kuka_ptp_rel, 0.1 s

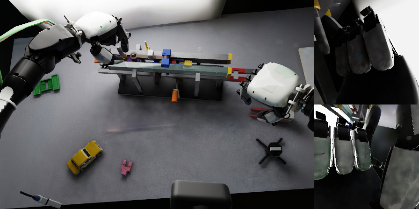R joints -27 -29 41 -61 17 -2, 344 -139 167, -45 54 -72, -73 -68 -6, 29, tips 48 101 69, 50 47 74, 23 76 8, 36 74 -7, 49 74 -22. L joints 14 -51 81 -81 24 121, 480 217 181, -27 -75 -60, 94 -33 -1, 17, tips 27 -100 62, 26 -57 65, 13 -81 2, 28 -79 -10, 44 -78 -23. Camera 142 22 852, 28 12 -95, 7 -99 -11

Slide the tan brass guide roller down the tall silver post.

R: GRIP(35.1)
L: PTP_REL {A1 -0.05, A2 0.02, A3 -0.06, A4 0.48, A5 -0.12, A6 -0.30}
L: GRIP(10.2)
L: SET_index({index_x -0.1, index_y -0.9, index_z -0.3})
